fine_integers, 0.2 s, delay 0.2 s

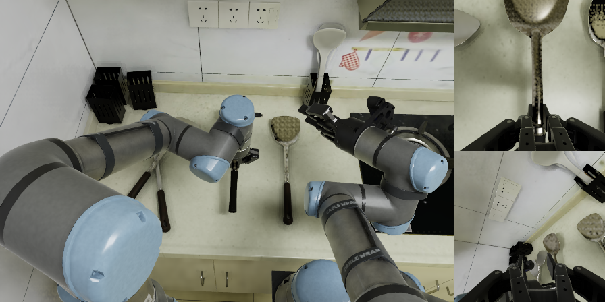R 385 -232 304, 71 60 -38, -3 -50 -86, 42. L 368 -60 81, 14 0 -99, -2 -100 0, 18. Camera -157 -55 994, 53 2 -85, 4 -100 0
38496,-23215,30402,-19856,5034,-8004,4183,36801,-6021,8111,-31316,278,-2164,1799

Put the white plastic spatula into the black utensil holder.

30860,-20422,35267,-16991,6121,-4998,4198,36882,-10589,1923,-31329,74,-2539,25
